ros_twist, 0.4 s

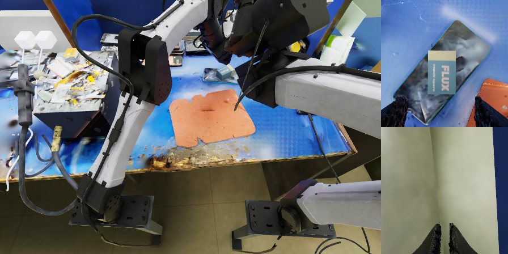R 356 -111 456, 87 -23 43, 47 16 -87, 10. L 500 -70 108, 24 -36 -90, -83 -56 0, 58. Camera -75 1 562, 53 5 -85, 5 -100 -3

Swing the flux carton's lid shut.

right_twist: {linear: {x: 0.000, y: 0.000, z: 0.000}, angular: {x: 0.00, y: 0.00, z: 0.00}}
right_gripper: {position: 0.011}
left_twist: {linear: {x: -0.001, y: 0.000, z: 0.001}, angular: {x: 0.00, y: 0.00, z: 0.00}}
left_gripper: {position: 0.058}
